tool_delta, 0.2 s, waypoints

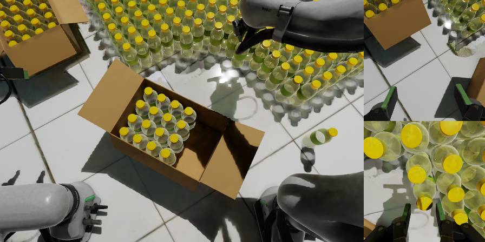R 217 731 538, -1 100 -1, 95 2 30, 45. L -486 555 296, 3 90 44, 100 -4 1, 90. Camera 925, -3 96 28, 100 3 0

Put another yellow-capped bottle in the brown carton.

R497501498499499501501
